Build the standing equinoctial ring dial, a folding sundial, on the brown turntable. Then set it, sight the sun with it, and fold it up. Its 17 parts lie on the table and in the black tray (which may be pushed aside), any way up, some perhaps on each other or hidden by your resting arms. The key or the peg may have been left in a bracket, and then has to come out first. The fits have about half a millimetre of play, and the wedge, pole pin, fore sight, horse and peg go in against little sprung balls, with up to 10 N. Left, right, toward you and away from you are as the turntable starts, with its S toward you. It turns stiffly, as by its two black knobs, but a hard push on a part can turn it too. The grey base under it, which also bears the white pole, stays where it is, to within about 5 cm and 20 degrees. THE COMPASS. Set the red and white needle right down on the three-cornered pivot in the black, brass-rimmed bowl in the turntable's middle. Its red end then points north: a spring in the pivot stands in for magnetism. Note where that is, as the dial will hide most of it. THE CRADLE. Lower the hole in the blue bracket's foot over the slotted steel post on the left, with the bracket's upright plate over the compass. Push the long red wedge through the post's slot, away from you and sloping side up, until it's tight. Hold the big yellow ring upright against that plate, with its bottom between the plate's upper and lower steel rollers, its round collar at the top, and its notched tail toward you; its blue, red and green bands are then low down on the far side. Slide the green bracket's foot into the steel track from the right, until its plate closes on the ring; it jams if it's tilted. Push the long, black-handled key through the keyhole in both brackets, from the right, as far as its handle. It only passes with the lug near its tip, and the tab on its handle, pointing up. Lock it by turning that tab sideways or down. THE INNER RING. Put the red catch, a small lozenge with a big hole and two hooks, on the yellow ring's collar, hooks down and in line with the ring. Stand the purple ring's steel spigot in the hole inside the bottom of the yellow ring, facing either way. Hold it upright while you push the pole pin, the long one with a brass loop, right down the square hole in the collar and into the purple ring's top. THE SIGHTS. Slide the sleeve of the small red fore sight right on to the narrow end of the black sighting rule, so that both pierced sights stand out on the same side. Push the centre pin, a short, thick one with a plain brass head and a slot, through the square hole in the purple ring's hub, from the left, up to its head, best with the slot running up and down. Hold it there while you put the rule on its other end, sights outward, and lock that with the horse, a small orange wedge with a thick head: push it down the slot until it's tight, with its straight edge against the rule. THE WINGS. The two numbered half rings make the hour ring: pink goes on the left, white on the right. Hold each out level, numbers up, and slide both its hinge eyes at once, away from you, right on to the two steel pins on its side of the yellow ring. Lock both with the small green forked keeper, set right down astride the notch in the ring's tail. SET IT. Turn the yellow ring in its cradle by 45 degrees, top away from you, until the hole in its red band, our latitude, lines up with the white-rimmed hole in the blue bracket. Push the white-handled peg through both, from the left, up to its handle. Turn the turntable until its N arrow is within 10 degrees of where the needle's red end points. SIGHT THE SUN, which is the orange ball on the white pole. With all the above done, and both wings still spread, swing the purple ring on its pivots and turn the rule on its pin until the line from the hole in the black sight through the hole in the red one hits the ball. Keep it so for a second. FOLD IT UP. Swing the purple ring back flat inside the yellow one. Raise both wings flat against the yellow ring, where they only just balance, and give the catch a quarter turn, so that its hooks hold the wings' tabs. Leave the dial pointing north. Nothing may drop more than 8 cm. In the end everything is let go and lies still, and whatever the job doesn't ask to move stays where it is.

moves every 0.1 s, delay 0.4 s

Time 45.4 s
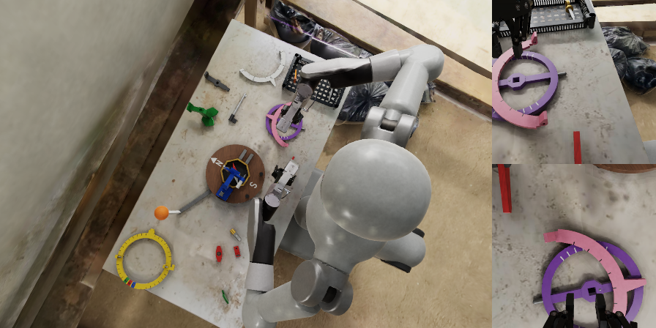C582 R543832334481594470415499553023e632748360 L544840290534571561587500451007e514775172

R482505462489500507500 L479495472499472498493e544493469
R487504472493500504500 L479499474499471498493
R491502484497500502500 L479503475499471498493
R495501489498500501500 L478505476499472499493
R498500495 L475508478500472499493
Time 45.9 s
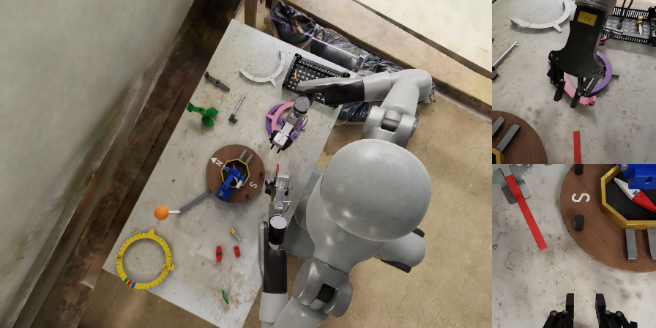C582 R531836307464575444416500554023e631764350 L531827277504570571600499496007e527769153

R499500498 L473510479501472499493
L468517478500471500493
L464520478499471500493e539513516
L464520482500476500493e531515519
L465519486501480500493
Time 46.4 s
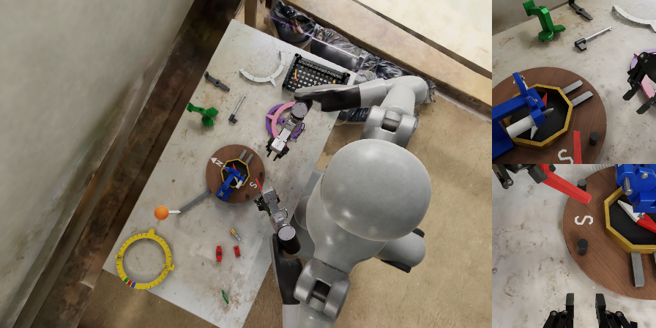C582 R528836301462571441416500554023e630769347 L517829265467571563588499547007e546768147

L472516491500486500493
L479511496500491500493
L486506499500495500493
L490503499500496501493
L494501500
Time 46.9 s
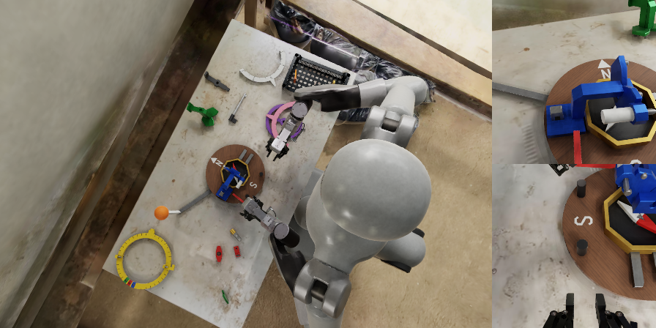C582 R528836300462571441416500554023e630769347 L499839255444571543560500580007e560774154

L497500500
L498500500
hold
hold
hold
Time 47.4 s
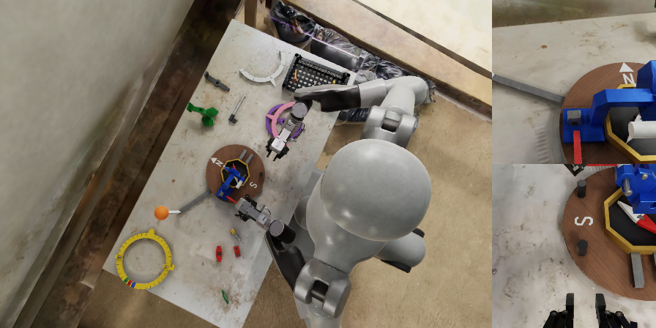C582 R528836300462571441416500554023e629769346 L494842254441571538554500584007e561777158

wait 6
R496501491499501501514
R491502483499502502514
R484506472499501501509
R478509466500499499500
R480511472
R485511481
R490513488
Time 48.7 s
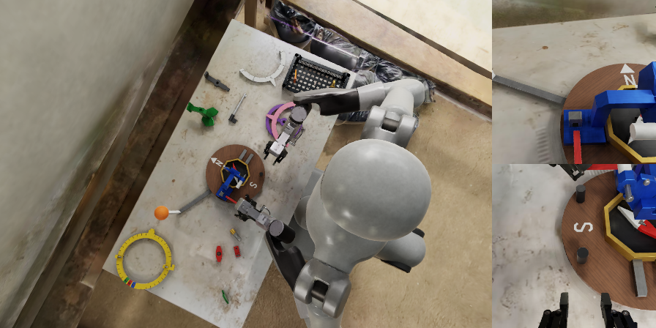C582 R526838296461571441416499555036e628772344 L494842254440570538554500584007e561777158

R492511489
R494507492
R496505494
R497502498500499501464
R499500499500499500464
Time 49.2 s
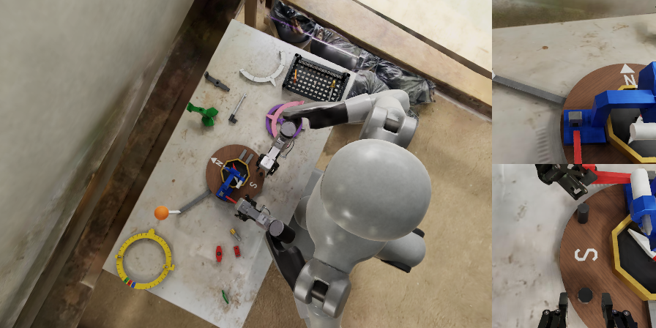C582 R518844285462571441416500554037e620780338 L494842254440570538554500584007e561777158

R500500500500500500477
R500500501500500500486
R500500501500500500486
R500500500500500500486
hold
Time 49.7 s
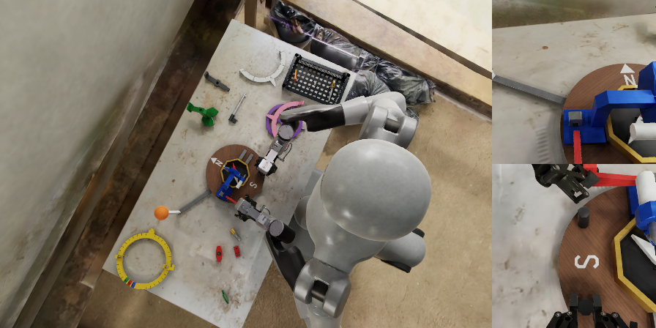C582 R517846283462571440416500554015e618781337 L494842254440570538554500584007e561777158

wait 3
L499501501
L498502501
L498503501500500499493
L498503502
L498503502
L498503502
L498503502
L499503502
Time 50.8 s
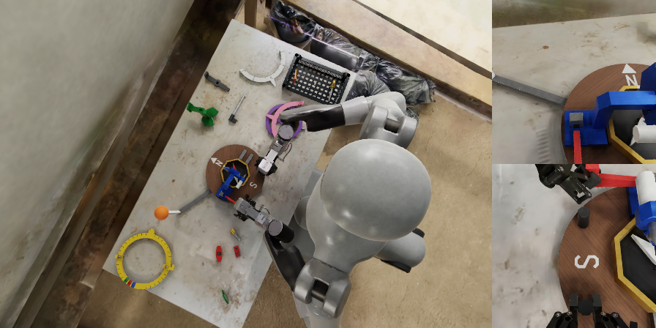C582 R517846283462571440416500554015e618781337 L493842254440571538553500585007e561777159

L499503502500501499493
L500502501
hold
hold
hold
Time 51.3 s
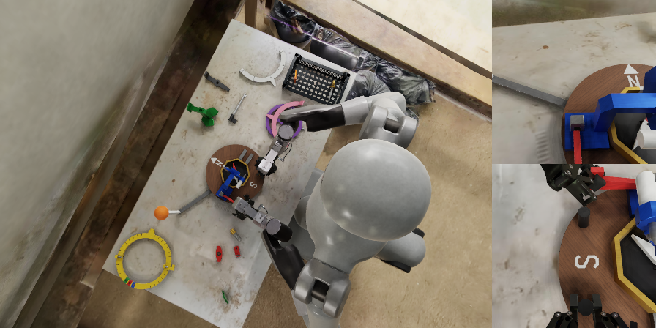C582 R517846283462571440416500554015e618781337 L492844255440571538554500584007e560778160

L501501500500500499493
L502501499
hold
hold
hold
hold
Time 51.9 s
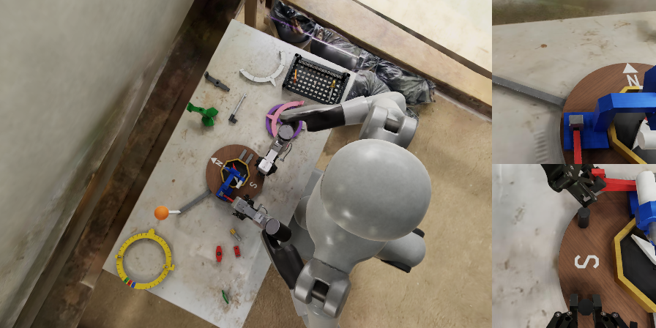C582 R517846283462571440416500554015e618781337 L492844255441571538554499584008e560779160

L499500501
L497500502
L497500503
L497500503499500499493
L496500503
L496500503
L498500502
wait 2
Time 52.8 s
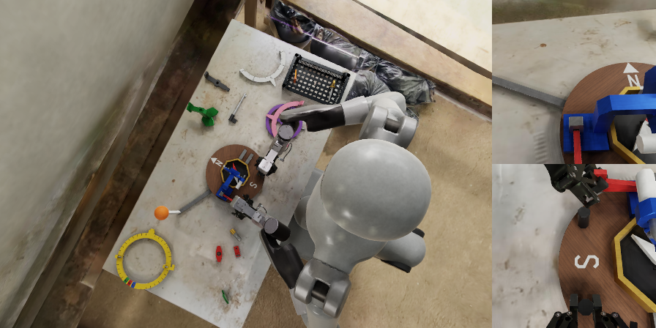C582 R517846283462571440416500554015e618781337 L491844256442572538554500584008e559779161

hold
L499501501
L497501502
L496501502
L497501502
L497500502
L496500502
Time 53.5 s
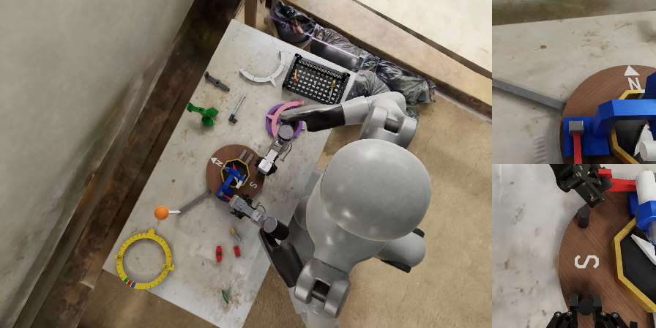C582 R517846283462571440416500554015e618781337 L490844257442572538554500584008e559780162

L495500503
L496500503
L498500501
hold
hold
